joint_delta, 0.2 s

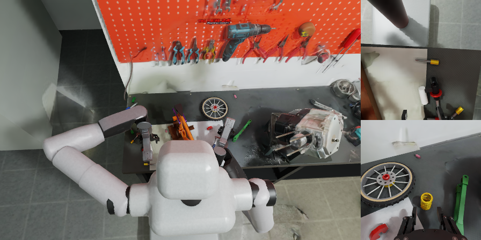R joints -17 19 -22 -123 36 26 -65, 406 -254 53, 77 -39 -50, -45 -89 0, 39. L joints -95 53 109 -114 9 -24 -74, 332 173 77, 0 -1 -100, -9 100 -1, 61. Camera -117 42 1152, 47 -3 -88, -5 -100 1

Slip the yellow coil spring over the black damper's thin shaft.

R487471520500468512527501 L470475545530450514496501
